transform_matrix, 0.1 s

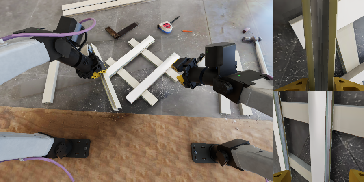R 320 -152 108, 51 46 -73, -50 -53 -69, 51. L 309 176 110, 14 -37 -92, 41 -82 39, 18. Camera 61 7 573, 34 3 -94, 3 -100 -2
right matrix: 0.702 -0.498 0.510 0.320 -0.712 -0.529 0.462 -0.152 0.040 -0.687 -0.725 0.108; gripper: 0.051
left matrix: 0.899 0.413 0.143 0.309 0.436 -0.823 -0.365 0.176 -0.033 0.391 -0.920 0.110; gripper: 0.018

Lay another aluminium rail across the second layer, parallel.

right matrix: 0.831 -0.462 0.309 0.311 -0.553 -0.743 0.377 -0.232 0.055 -0.485 -0.873 0.116; gripper: 0.072
left matrix: 0.770 0.518 0.374 0.328 0.638 -0.609 -0.471 0.091 -0.016 0.601 -0.799 0.118; gripper: 0.000
